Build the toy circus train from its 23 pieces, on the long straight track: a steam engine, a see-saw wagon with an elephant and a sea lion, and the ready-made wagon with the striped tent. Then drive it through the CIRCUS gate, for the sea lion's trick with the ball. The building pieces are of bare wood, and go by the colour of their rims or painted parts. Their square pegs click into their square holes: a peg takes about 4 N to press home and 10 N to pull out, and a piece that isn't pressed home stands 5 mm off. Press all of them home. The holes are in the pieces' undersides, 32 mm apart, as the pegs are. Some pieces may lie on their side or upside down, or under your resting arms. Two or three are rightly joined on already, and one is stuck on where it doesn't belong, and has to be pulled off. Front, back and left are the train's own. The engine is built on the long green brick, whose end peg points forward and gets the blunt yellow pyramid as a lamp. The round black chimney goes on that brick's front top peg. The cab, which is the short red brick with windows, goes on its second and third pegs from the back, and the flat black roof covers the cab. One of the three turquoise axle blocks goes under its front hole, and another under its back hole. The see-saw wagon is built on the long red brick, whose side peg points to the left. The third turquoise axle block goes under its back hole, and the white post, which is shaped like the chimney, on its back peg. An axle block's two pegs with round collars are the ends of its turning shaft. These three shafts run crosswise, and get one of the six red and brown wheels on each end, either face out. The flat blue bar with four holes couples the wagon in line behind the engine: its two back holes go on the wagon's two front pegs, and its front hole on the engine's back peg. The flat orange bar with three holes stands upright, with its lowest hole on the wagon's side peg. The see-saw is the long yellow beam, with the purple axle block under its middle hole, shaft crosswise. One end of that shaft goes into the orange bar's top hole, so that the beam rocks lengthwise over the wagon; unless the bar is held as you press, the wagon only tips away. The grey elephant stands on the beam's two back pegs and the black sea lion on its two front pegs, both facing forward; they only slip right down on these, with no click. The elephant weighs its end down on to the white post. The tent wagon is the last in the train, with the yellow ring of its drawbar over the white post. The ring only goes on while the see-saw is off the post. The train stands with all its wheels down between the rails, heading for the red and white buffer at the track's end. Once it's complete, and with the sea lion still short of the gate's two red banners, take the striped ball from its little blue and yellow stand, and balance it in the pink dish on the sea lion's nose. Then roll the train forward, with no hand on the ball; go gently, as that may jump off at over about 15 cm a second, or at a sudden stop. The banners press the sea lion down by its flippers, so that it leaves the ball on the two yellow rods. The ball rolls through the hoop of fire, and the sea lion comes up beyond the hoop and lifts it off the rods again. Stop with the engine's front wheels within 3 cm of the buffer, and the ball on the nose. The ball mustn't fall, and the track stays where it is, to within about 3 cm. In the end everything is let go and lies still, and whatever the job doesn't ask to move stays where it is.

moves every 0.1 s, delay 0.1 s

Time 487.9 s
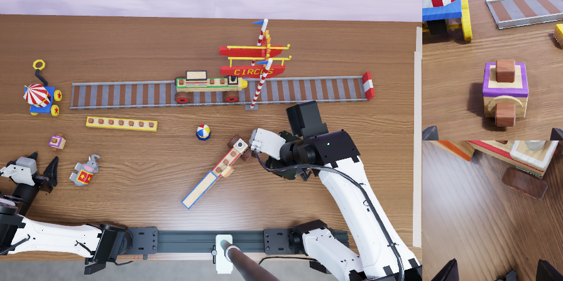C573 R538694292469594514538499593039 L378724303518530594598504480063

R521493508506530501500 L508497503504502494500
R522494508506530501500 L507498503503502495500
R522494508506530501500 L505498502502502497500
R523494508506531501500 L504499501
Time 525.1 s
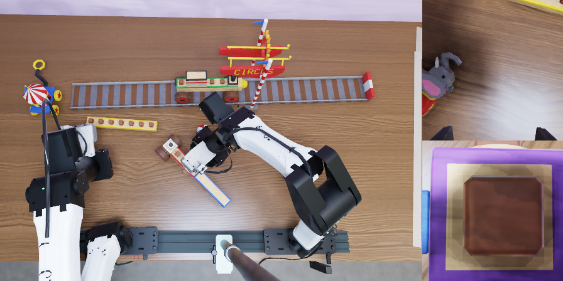C573 R489716297449583479431474567039 L429693292494591542598498518047

R503503500
R502501501
R502501501
hold
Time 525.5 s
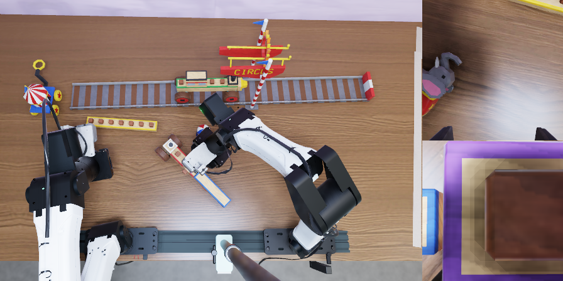C573 R490717296450584479431476568039 L429693292494591542598498518047

hold
hold
hold
hold
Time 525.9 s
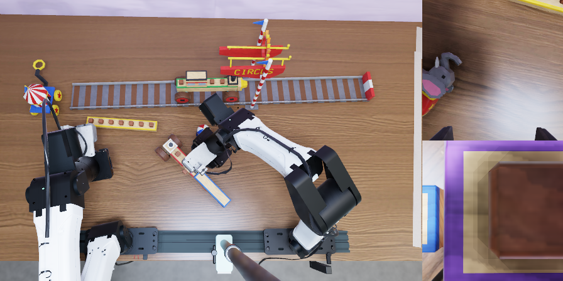C573 R490717296450584479431476568039 L429693292494591542598498518047

R507498507500503501500 L510499499500502501500
R514497514500506501500 L519498498499505502500
R520497520499510500500 L532496496499510504500
R526495526499515499500 L538495493498512505500
R519495518499512499500 L525496493499507504500
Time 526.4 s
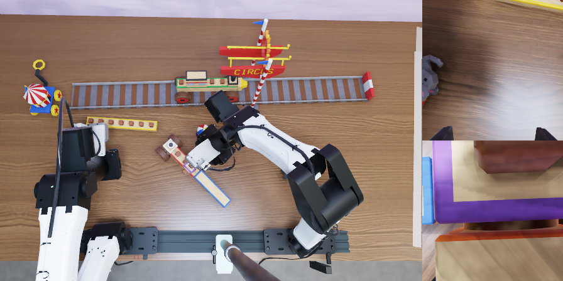C573 R494717300449584482435476572039 L437692293497591542600500507047

R518494513498513498500 L523497492498506505500
R519494511498515497500 L525498492498507506500
R519495510497515497500 L528497492498509506500
R524493508497518496500 L529497492497510506500
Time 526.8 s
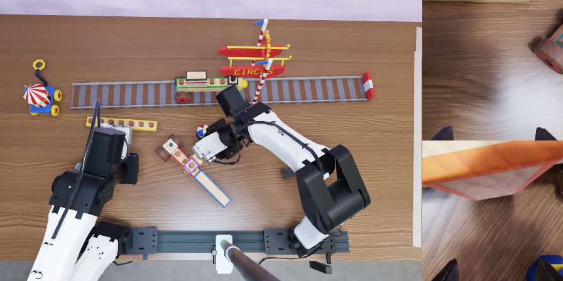C573 R499716305449585488445479581039 L448691291500591542600504492047

R527492505497521496500 L529498492497511508500
R523493502497517497500 L523499493498509507500
R524491502497519497500 L525499493498510507500
R524491502496521497500 L526497493498511508500
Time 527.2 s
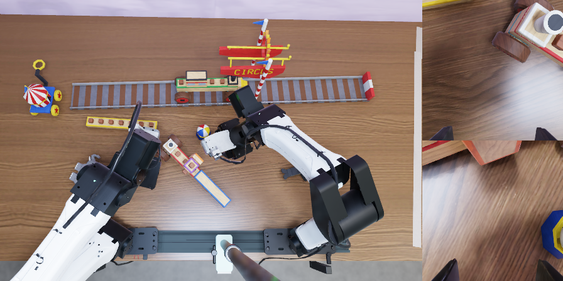C573 R506714305451587494459483590039 L459690290502592539597509476047

R521494500497518497500 L523497495499510507500
R522493501497519497500 L526498495499512507500
R524493500496520497500 L527499494499513508500
R521495500496517497500 L524499495499511507500
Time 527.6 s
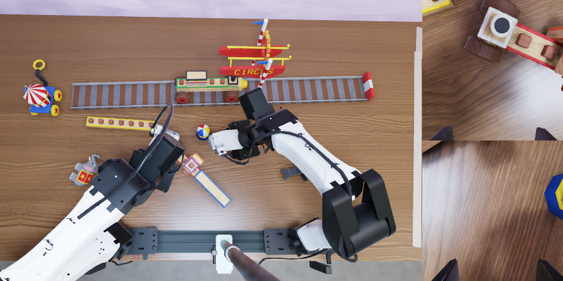C573 R512712305453588501475486596039 L469689288502593538592513462047

R522494499497519497500 L527500496499512507500
R523494498496520497500 L528501496499513508500
R520495498497518498500 L525500496499512508500
R522493500497520498500 L527505497499513508500
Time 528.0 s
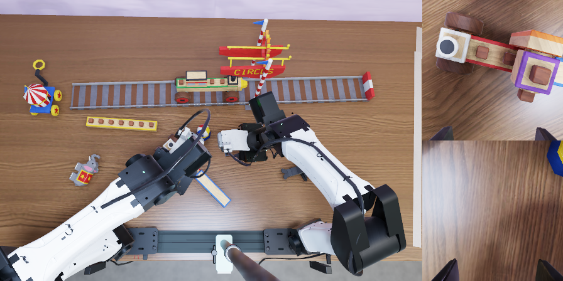C573 R519711304456590506492490599039 L480688287503593535584516449047

R524493498497523498500 L527508498500514508500
R528493496496526498500 L520517502500514508500
R530492496496528498500 L512524507500514507500
R529492497496528498500 L503523508501510505500
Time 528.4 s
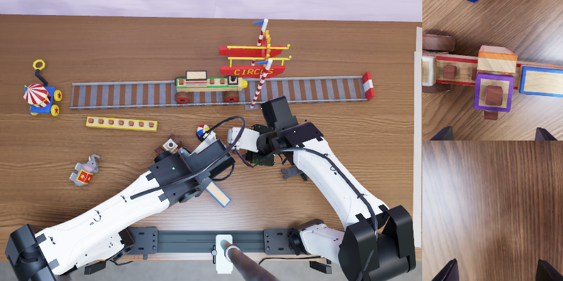C573 R525708302460591513514492599039 L489691287503594533575520437047

R529493496496528498500 L498523506500507504500
R528493496496528499500 L496517503500504504500
R529493495496529499500 L497512501500503503500
R529493495497529499500 L496509498499502503500
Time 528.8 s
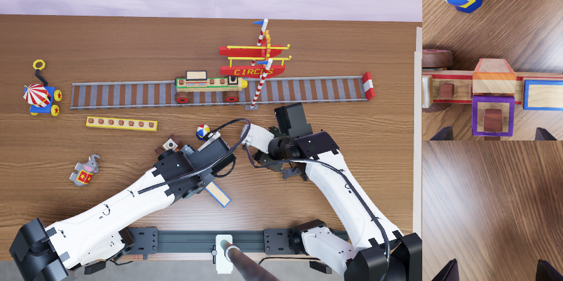C573 R533705301466592521540494592039 L491695290504594534571522433047

R528494495497529499500 L495510497499501503500
R528494495497529500500 L494510496498501504500
R528494496497529500500 L493510496498501504500
R529494495498529501500 L494508497499500503500
